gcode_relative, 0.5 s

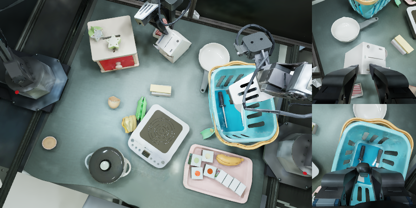R 102 -198 202, 25 7 -96, 55 -83 9, 14. L 269 54 137, -23 -55 -81, -90 43 -4, 21. Camera -119 -10 719, 22 6 -97, 27 -96 1

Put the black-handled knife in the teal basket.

T1 G91 G1 X-2.2 Y-22.6 Z-47.1 A-1.4 B7.0 C-6.8 S0.0
T2 G91 G1 X0.0 Y0.0 Z0.0 A0.0 B0.0 C0.0 S20.0
